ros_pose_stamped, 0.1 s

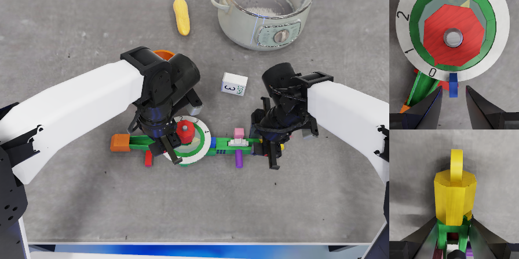R 323 -137 26, -1 27 -96, -100 -2 0, 30. L 291 73 85, -1 1 -100, -87 -50 0, 25. Camera 4 -1 706, 46 0 -89, 3 -100 2
right_pose: {position: {x: 0.3229, y: -0.1365, z: 0.0257}, orientation: {x: -0.706, y: 0.695, z: 0.097, w: 0.093}}
right_gripper: {position: 0.0299}
left_pose: {position: {x: 0.2907, y: 0.0728, z: 0.0853}, orientation: {x: -0.865, y: 0.502, z: 0.006, w: 0.004}}
left_gripper: {position: 0.0254}

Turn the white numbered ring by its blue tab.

right_gripper: {position: 0.0000}
left_pose: {position: {x: 0.2924, y: 0.0720, z: 0.0805}, orientation: {x: -0.865, y: 0.502, z: -0.001, w: 0.003}}
left_gripper: {position: 0.0252}
